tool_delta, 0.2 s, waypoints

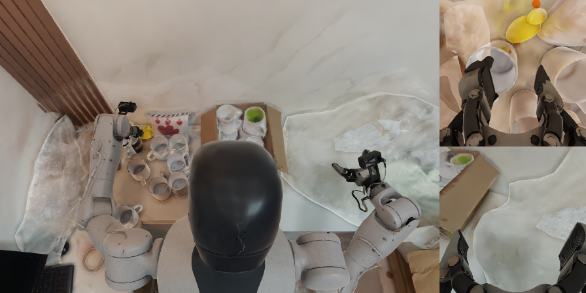R 453 937 398, -37 27 89, 92 0 39, 121. L -384 1096 582, 3 93 35, 100 0 -9, 49. Camera 1221, -1 90 43, 100 1 0

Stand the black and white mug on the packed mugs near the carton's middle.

L490496520500499500499
